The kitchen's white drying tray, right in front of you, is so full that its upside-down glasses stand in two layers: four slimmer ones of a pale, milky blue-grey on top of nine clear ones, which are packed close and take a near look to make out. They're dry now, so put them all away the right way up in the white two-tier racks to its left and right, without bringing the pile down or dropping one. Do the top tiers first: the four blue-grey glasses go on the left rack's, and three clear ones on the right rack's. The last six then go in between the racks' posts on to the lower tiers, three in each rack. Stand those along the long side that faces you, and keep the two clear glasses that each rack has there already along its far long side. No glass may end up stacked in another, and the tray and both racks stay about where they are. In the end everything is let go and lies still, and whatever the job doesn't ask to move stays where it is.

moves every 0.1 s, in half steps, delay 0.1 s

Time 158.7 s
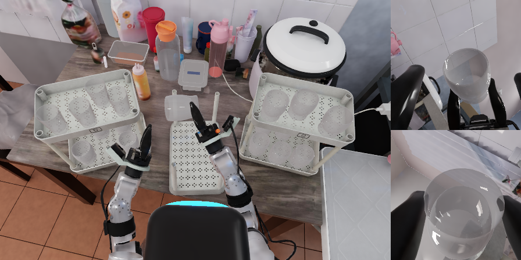C559 R499635352453457577509584553059e538685285 L473645339534447578513421440077e456691265

R483486483506494516490e468508490 L524480505506514485500
R489492487504496508490e479506492 L508496503501506491500
R496496492
R499498494
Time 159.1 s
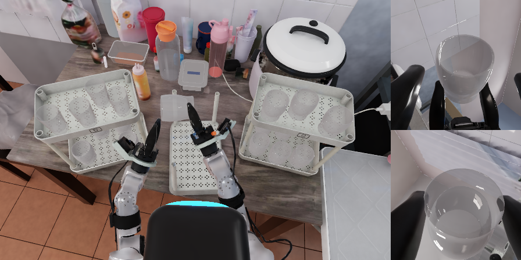C559 R497633350456451575499584554059e533686284 L477641340536440572502424435077e459690268

R496498492
R493498493
R495498494
R495498494
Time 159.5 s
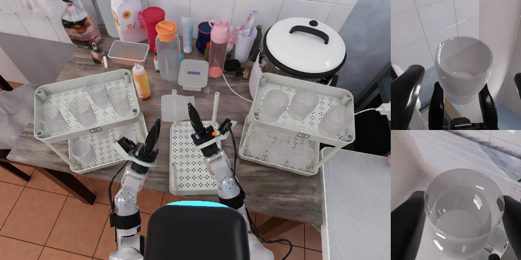C559 R497633349456451575499584554059e533687284 L477641340536440572502424435077e459690268

R498498496
hold
hold
hold
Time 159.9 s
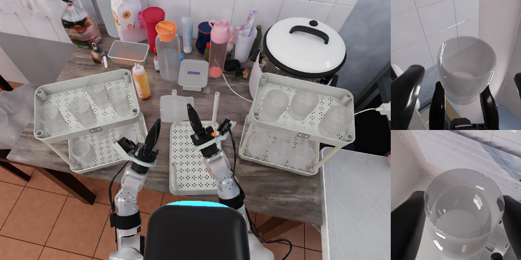C559 R497633349455451575499584554059e532687283 L477641340536440572501423436077e459690269

L513488517499502502500
L523476533499504504500
L530470541
L530476541498500506500
L522486531
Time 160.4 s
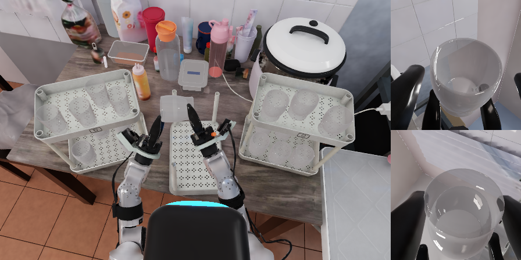C559 R497633349455451575499584554059e532687283 L481636344538440570499424435077e460687274

L517492522
L511496513
L507494507
L505496503500500503478
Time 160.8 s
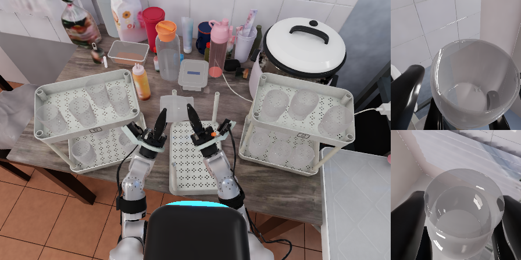C559 R497633349455451575499584554058e532687283 L483635348538441571500423436077e461686278

L503494502500500503478
L502498504499498502488
L502500504499498502488
L502500504500498503488
R498498499500500500514
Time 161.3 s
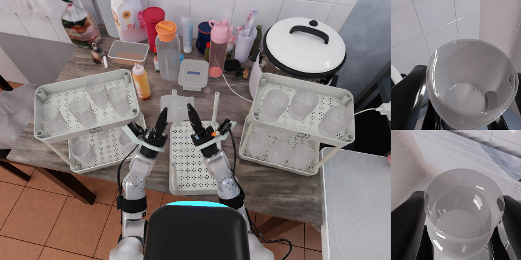C559 R497633349456451575499584554058e532687283 L484634348538441571500423436068e461686278

R497500498500500500514
R496500499500500500510
L500496497
L500496497
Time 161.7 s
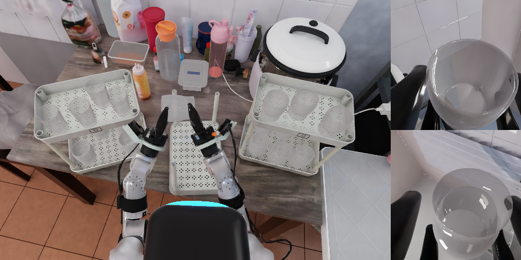C559 R497633349456450575498584555071e532687283 L484635349539442572501423436068e461685279

L500496497
L500496497
R505506493 L475496497
R511512488 L451496497
R520516480 L441504497498498503490
R526520477 L444514497493494507490
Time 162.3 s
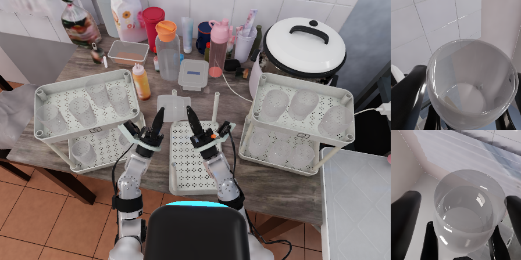C559 R497634347455450574498583555071e533688282 L480635348540442571504424436068e458685278

R523518477 L454534492490490517490
R519518484 L463542483490488525490
R512512494 L462558480488484533490
R509510501 L462568480487480542490e474512454
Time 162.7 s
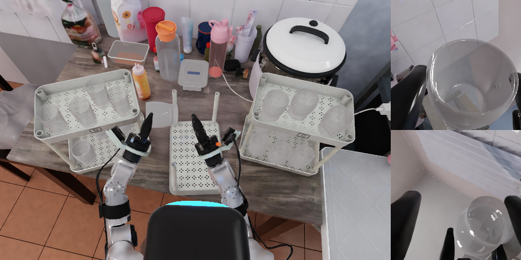C559 R500635343455449573498583556071e534690278 L472643347541454578518420443068e451686273

R508510506 L460576481486478547490e473508451
R508510506e492504494 L457576481486478547490
R508510506e489504495 L450574484484476547490
R508512506 L444570485484476547490
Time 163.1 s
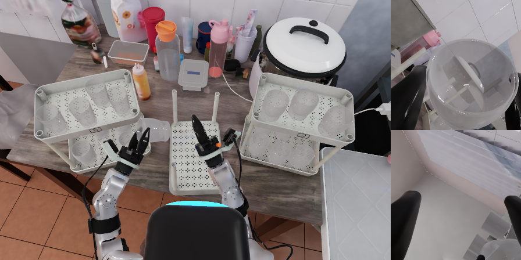C559 R500635342455449573497583556071e534691278 L465658344541475588547423456068e446687264

R507510505 L435564491484476547490
R503506502 L426562497481474548490
L420556502480474545490
L414556503477472545490
